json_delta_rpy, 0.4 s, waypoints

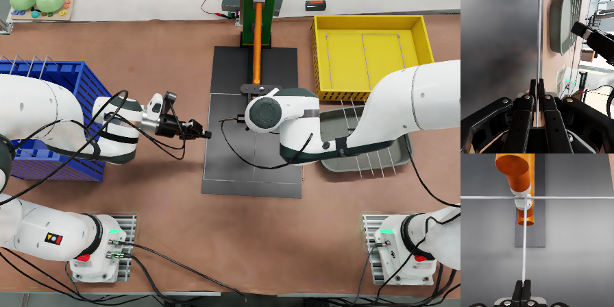R 376 -28 178, 41 -1 -91, -6 -100 -2, 4. L 325 139 171, -4 -87 -49, -3 -48 87, 6. Camera -48 32 1041, 33 3 -94, 0 -100 -3

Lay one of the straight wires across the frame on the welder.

{"right": {"position": {"x": -0.7, "y": 2.9, "z": -1.8}, "rotation": {"roll": -0.4, "pitch": 0.9, "yaw": 0.3}, "grip": 0.00}, "left": {"position": {"x": -0.6, "y": -0.4, "z": 0.3}, "rotation": {"roll": -0.5, "pitch": 0.3, "yaw": -0.3}, "grip": 0.00}}
